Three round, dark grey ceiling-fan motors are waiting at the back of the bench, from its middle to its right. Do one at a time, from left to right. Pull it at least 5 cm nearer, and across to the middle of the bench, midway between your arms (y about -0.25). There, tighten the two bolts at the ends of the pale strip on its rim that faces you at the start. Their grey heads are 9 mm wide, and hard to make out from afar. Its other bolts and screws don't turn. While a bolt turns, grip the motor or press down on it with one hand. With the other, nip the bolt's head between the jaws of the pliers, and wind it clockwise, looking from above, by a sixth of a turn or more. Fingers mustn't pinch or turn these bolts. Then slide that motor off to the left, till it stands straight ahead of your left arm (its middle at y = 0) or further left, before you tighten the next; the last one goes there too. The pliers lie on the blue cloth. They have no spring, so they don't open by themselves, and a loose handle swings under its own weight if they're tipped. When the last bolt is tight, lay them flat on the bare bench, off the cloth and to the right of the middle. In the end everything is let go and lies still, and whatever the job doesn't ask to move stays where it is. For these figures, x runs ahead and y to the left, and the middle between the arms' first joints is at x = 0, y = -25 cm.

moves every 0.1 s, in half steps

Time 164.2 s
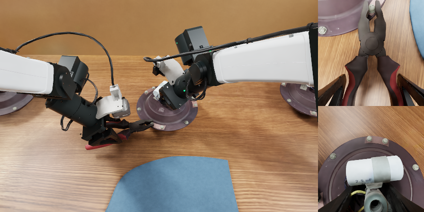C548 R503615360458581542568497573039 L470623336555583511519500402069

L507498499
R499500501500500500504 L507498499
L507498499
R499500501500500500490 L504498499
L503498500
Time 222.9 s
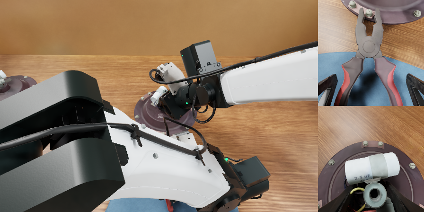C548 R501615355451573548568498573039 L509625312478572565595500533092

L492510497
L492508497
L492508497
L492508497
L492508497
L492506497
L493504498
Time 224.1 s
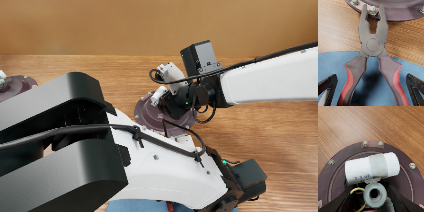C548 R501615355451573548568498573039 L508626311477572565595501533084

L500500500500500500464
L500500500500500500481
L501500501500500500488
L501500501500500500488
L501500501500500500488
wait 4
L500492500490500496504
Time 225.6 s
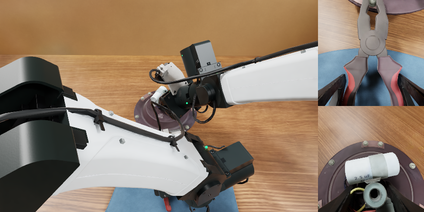C548 R501615355451573548568498573039 L505626310487583554598501522069

L452462496487560496500
L443464502492570500500
L438470510499578504500
L437472516504582504500
L437474524507584504500
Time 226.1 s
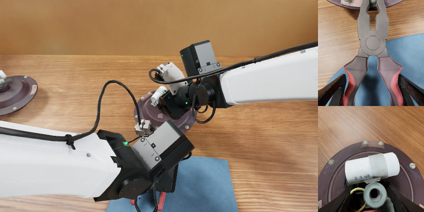C548 R501615355451573548568498573039 L495624310514588546597497475069

L440474530507586504500
L448476536508582503500
L455476540510580502500
L467476540510572499500
L475474541511564497500
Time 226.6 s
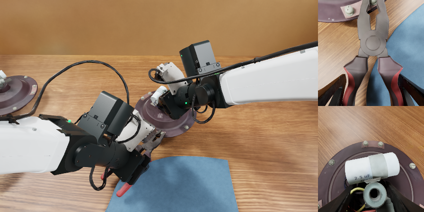C548 R501615355451573548569498572039 L484624316535588532572496431069

L485478534511552495500
L492482527511544492500
L500488517513532488500
L504494510514522486500
L507494504509512489500
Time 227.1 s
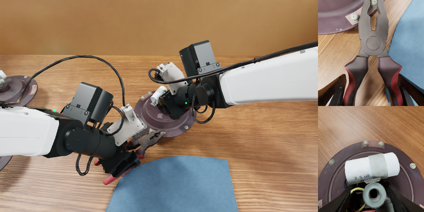C548 R501615355451573548569499572039 L480624320544585528556499417068

L508494500504508490500
L509492497502504493500
L510492496502504493500
L510492496500504492500
L510492496500504492500
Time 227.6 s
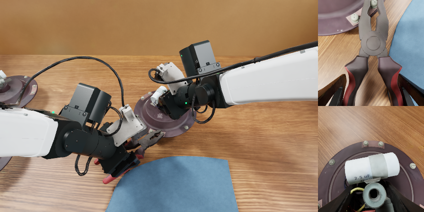C548 R501615355451573548569499572039 L480624320545584529555500416068

L510492496499504493500
L510492496500502494500
L510492496
L509492497
L509492497
L509492497
L509492497
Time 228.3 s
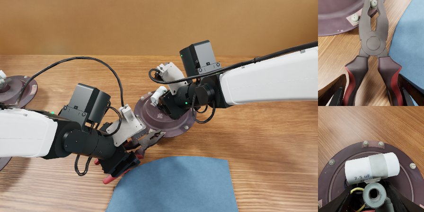C548 R501615355451573548568498573039 L480624320546584529555499416068

L509492497
L504494499
L503494500
L503494500
L503494500
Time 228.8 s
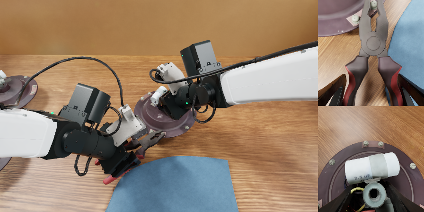C548 R501615355450573547568499574039 L481624320547584529555498416068

L501496501
L501496501
L501504501506500494500
L503510500510498490500
L503518500512498486500
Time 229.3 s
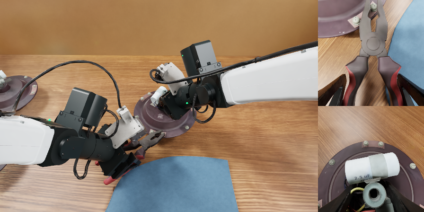C548 R501615355450573547567498574039 L481624320550580533555500416068

L504524501512498483500
L503526500509498483500
L503530500506498486500
L497532494497496494514
L482546487484492507500
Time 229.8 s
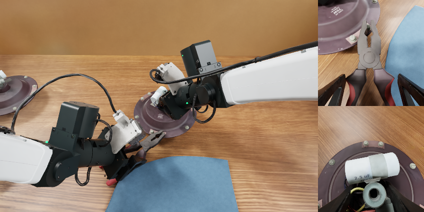C548 R501615355450573547567498574039 L485623321564566540551503414073

L476542492483490514496
L475536500484488515490
L476530504487488515495
L480522514494486514500
L481518521498486513500
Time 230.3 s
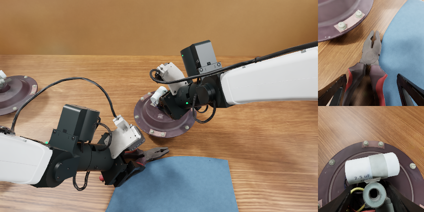C548 R501615355450573547567499574039 L484626317563570534550497413067

L481516521498486513500
L480516522498486513500
L480516522498486513500
L481516521498488513500
L483520514497488511500
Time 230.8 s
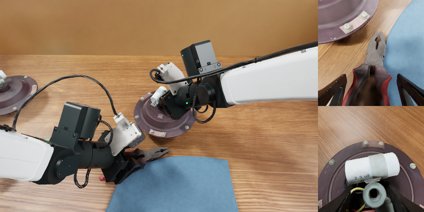C548 R501615355450573547567499574039 L484626319561571536552499415067

L486516508498492510500
L489510505500494506500
L494504503
L496504501
L496502501
L499502501
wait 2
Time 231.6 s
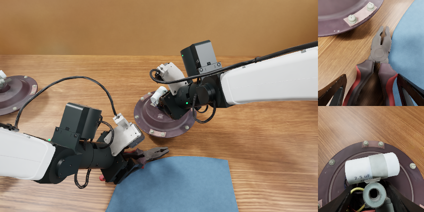C548 R501615355450573547567499574039 L482627320558573537555500416067

L499488501497500506526
L499476499494500508526
L503446503493502513513
L510416510497504514500
L514400517500506517500
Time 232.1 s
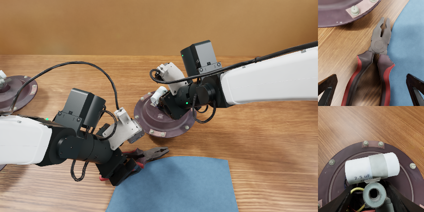C548 R501615355450573547567499574039 L480623318547584528557495418092

L515400516500506517500
L512416513500506514500
L511432512503506511500
L510454507506506506500
L511470503506506500500
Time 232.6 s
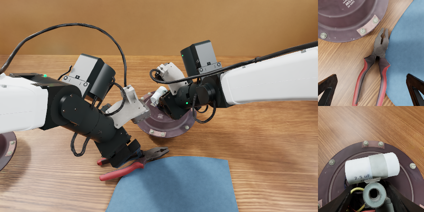C548 R501615355450573547567499574039 L480612321538589524557498418092

L510480499504506499500
L510482496503506497500
L513480496504506496500
L513482496504506496500
L511482497504506496500
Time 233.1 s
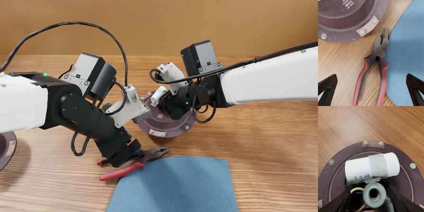C548 R501615355450573547567499574039 L480611320538589524556499417092

L509484497504504496500
L507490499
L504496496
L503500497
hold
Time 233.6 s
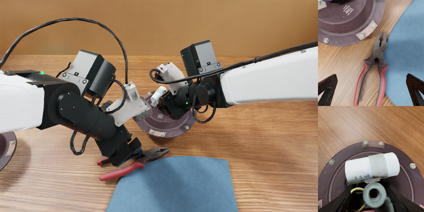C548 R501615355450573547568499574039 L481609320539588525555499416092

hold
hold
hold
hold
L499510493500502500460
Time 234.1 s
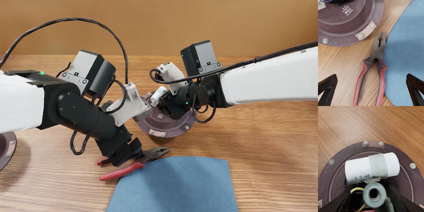C548 R501615355450573547568499574039 L482609320540588525555499416083

L497520489501502499460
L496540476501506496471
L492562457497508497489
L488574447494510497495
L488574447496510496500
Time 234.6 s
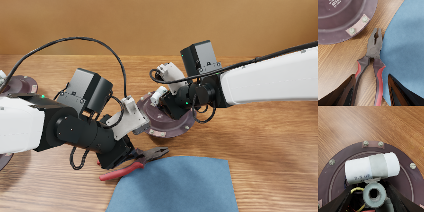C548 R501615355450573547568499574039 L482616317545585527551500414043

L490560455496508496500
L492550460496506496500
L493540473
L492540477
L489546480493500501500
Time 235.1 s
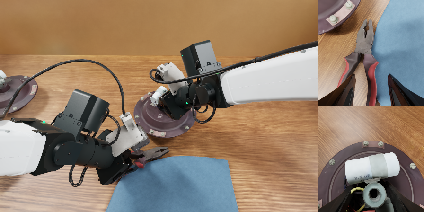C548 R501615355450573547568499574039 L482622313549583527548501412043

L489554480491500503500
L488562479489500505500
L486562480489498505500
L489548483490498504490
L489536486490498504490
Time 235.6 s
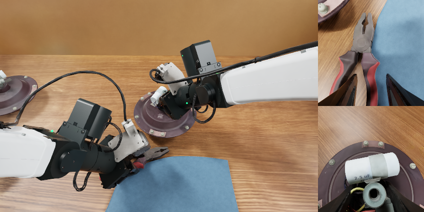C548 R501615355450573547568499574039 L482627313549583527547500412037

L489528486490498504495
L489526486490498504500
L489524486491498503500
L489524486493498504500
L489524486493498504500
L489524486493498504500
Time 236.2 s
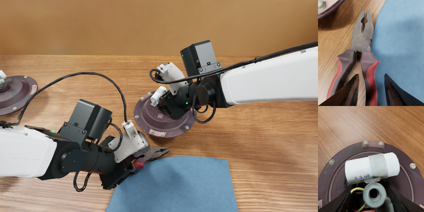C548 R501615355450573547568499574039 L482628313549583526547500412034

L490522487493498504500
L492516491494498503500
L494508497
L496504499
L496504499
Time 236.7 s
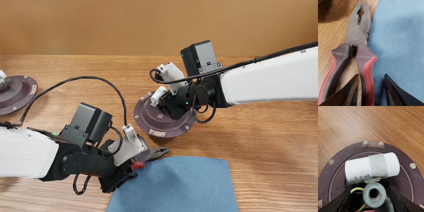C548 R501615355450573547568499574039 L481630311548584524547498412034

L496502499
L496502499
L497502500
L497502500
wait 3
L499502499499500501466
L499502499499500501466
L497502500500500503484
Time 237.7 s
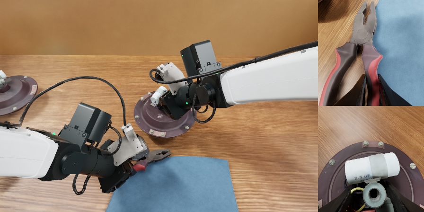C548 R501615355450573547568499574039 L481630311549584523547497412017

L499502501501500501484
L499502501501500501484
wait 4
L501492504520500509490
L504484507539500515490
L504466513542500518490
L503452517536498515490
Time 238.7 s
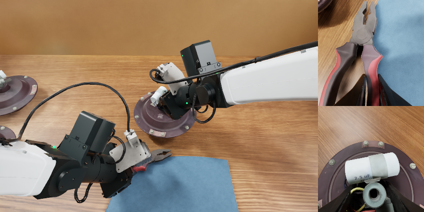C548 R501615355450573547568499574039 L481630311543584534546513412016

L502450520525498506490
L508448520520500498490
L517442517513502490490
L522434515510504485490
L528422515510502479490
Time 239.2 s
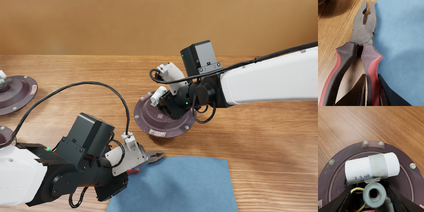C548 R501615355450573547568499574039 L477629309535586536547517413016

L536410518512500475490
L544410514513488473490
L552410508513476473490
L561422500515456475490
L558434494513438479490
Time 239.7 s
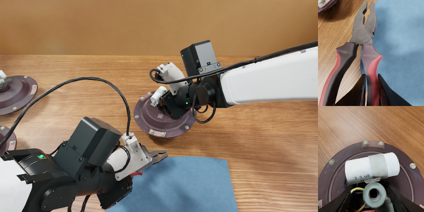C548 R501615355450573547568499574039 L482623303534585540556516419016

L555444494515424480490
L552448500515412480490
L561444514519404479490
L568442518522402476490
L573442524525400474490
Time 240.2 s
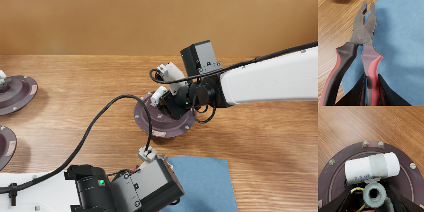C548 R501615355450573547568499574039 L489624296506586550583524449016

L577444523525402471490
L582448527526404469490
L587452527527406468490
L583464528526414469490
L582474527526424469490
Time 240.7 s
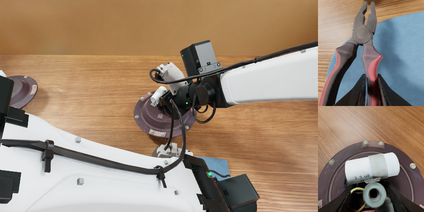C548 R501615355450573547568499574039 L500622297476582552596527501016

L565486524523440472490
L556496521522454476490
L539496515519472479490
L532494513516484482490
L528484512514492486490
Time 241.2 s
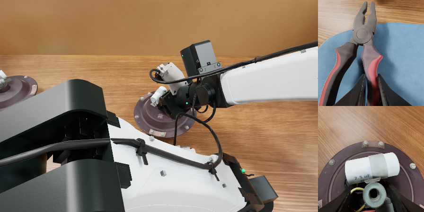C548 R501615355450573547568499574039 L505626299468581550594521525016

L527480510512496489490
L527478510512498489490
L528474512512500489490
L528474512512500489490
L528474512512502489490
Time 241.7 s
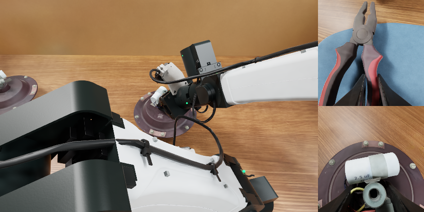C548 R501615355450573547568499574039 L505627299468581550594520527016

L524476510510502490490
L517480506507502493490
L510482504504500496490
L508486503
L507490502
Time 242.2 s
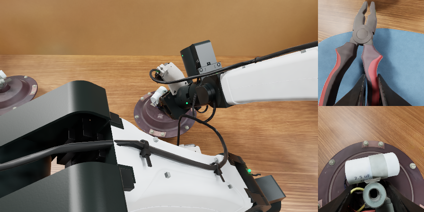C548 R501615355450573547568499574039 L508625300471579553595516528016

L501494501
L500494500
L499494499
L500494500
L499496499
hold
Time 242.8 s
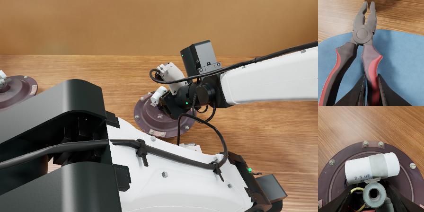C548 R501615355450573547568499574039 L508624300472579554595515528016

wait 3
L497508500
L497514500
L496526501
L493538501
L487544498498498507490
L477548497497498511490
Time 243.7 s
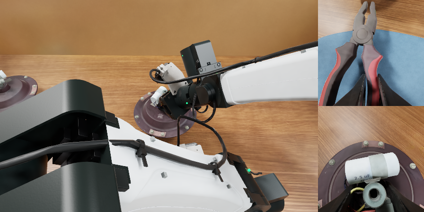C548 R501615355450573547568499574039 L510625301475580555595511528016

L477548497497498511490
L476548495496500513490
L476544495497500514505
L476540495497500514500
L477538497497498514500
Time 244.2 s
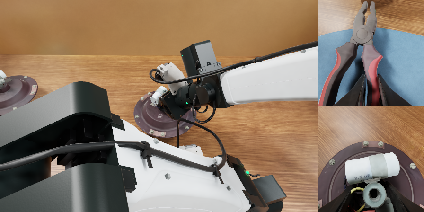C548 R501615355450573547568499574039 L510626301475580555595511528016

L477538497496498513500
L480536497497498511500
L482528495498500510518
L487516498498500507518
L493510498499500501511
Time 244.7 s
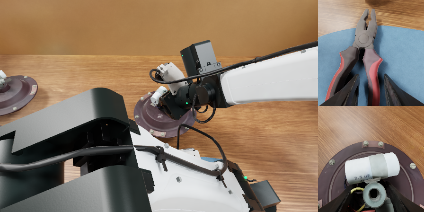C548 R501615355450573547568499574039 L508629301471578555595516528033

L496512496
L496512493
L499508493
L500500494494500500514
L501490496494500500514
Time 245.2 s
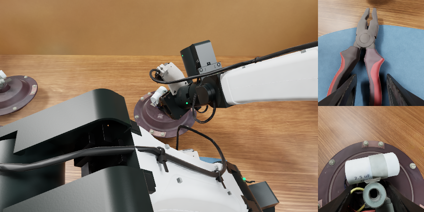C548 R501615355450573547568499574039 L507630301470578555595516528043

L506470497494500500507
L511452497
L518440502497498491500
L525430506502500487500
L515440505505506482500
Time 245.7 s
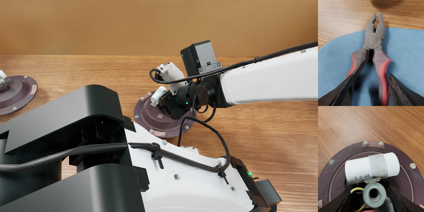C548 R501615355450573547568499574039 L506625300466578553594522527047

L506454503506514477500
L476472495508534476500
L449484491512550480500
L441484490513552488500
L446482493513550496500
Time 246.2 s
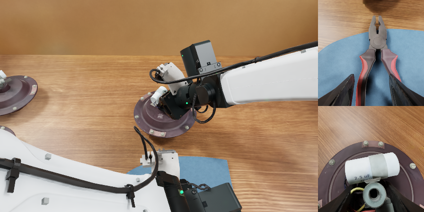C548 R501615355450573547568499574039 L499624298495578562600500508047

L469484499510534502500
L483484503506520506500
L498484507503510503500
L503482509503506500500
L503482509
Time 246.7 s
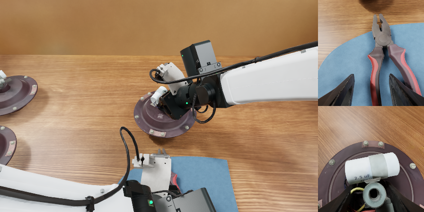C548 R501615355450573547568499574039 L496624298500577564600504496047

L504480507
L503484506
L503490503
hold
hold
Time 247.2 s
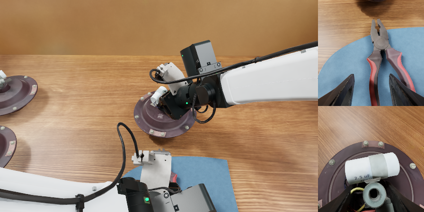C548 R501615355450573547568499574039 L496622298502576565600502495047

hold
L500508500501500499500
L500516500503500497500
L496528499
L492538497
L490544498498500507500
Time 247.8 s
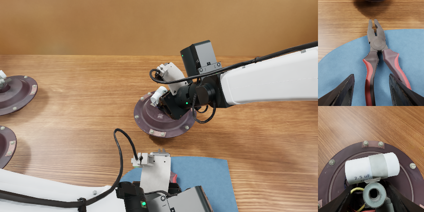C548 R501615355450573547568499574039 L497625299505575566600497495047

L489546497497500508500
L492534500498500507487
L494524500498500507487
L494518500498500507493
L496516499498500507500
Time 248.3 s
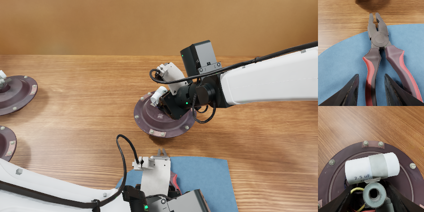C548 R501615355450573547568499574039 L497628299505575566600498495034

L496514499497500506500
L496512499
L497512500
L497512497
L499510499
L501506499
hold
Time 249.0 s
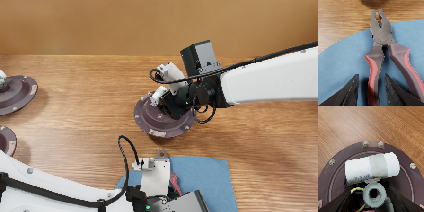C548 R501615355450573547568499574039 L496630299503576565600501495034

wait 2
L503498500
L504498501
L506498500
L503498500
L503500500
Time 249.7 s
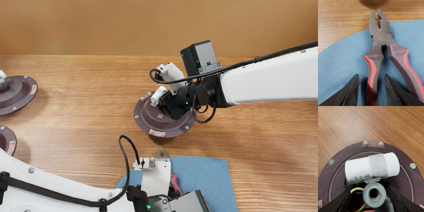C548 R501615355450573547568499574039 L497629299503576565600501495034

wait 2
L500500500500500500466
L500500500500500500466
L499500501501500501485
L500500500501500501485
L500500500500500500485
L499488499515500507490
